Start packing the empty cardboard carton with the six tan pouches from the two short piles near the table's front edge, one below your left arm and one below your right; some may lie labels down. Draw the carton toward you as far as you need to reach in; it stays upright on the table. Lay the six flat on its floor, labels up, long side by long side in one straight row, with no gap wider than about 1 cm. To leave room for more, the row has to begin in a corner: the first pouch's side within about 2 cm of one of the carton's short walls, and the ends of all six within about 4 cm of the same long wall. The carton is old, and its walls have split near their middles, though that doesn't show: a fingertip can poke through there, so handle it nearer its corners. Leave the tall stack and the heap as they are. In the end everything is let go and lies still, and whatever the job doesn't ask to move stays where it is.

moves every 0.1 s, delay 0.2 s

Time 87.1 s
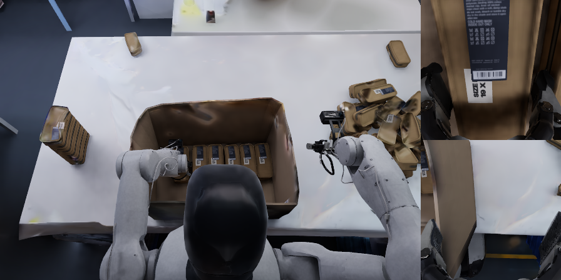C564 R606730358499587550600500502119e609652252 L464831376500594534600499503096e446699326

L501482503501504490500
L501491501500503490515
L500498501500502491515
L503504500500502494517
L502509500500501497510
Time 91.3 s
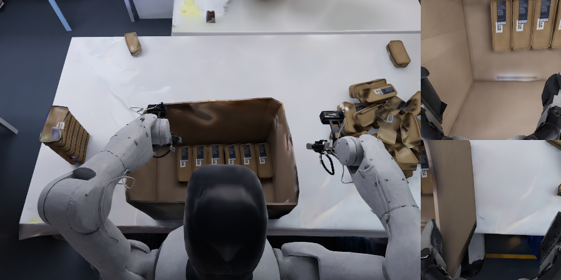C564 R606730358499587550600500502119e609652252 L454739367500594535600500501118e432641281

L433491491
L430497490501498500500
L429498490502498500500
L433496489504498500500
L438494487506498500500
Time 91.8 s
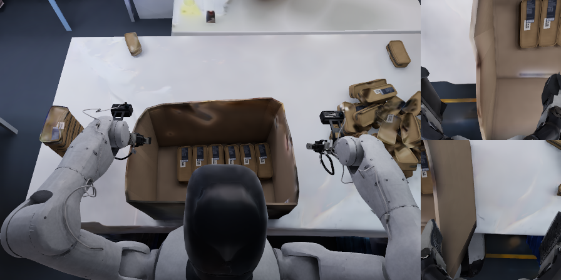C564 R606730358499587550600500502119e609652252 L423735363500593537600500501118e418641268

L443493486507498500500
L447493485506498500500
L465491486507498500500
L480489488508498500500
L492494492505500499500
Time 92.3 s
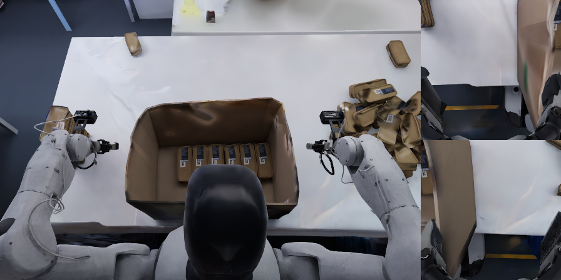C564 R606730358499587550600500502119e609652252 L398732357499589546600500501118e410644257

L495498497
L496500499
L496500500
L496500500
L496500500
